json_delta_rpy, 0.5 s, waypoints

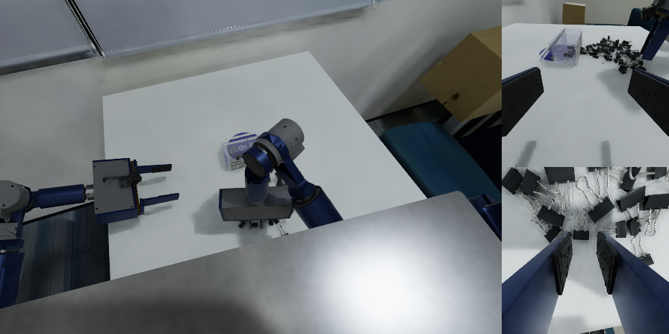R 313 -76 35, 1 -1 -100, -21 -98 1, 24. L 464 124 85, 12 -93 -35, -99 -12 0, 86. Base. Head -14 58. Camera 117 -14 655, 51 -13 -85, -24 -97 0

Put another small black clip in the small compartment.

{"right": {"position": {"x": -11.2, "y": 5.4, "z": -2.6}, "rotation": {"roll": -0.1, "pitch": 0.0, "yaw": -3.9}, "grip": 0.29}, "left": {"position": {"x": 0.1, "y": 0.2, "z": -0.2}, "rotation": {"roll": 0.0, "pitch": 0.0, "yaw": 0.1}}, "head": {"pan": 0.1, "tilt": -0.1}}
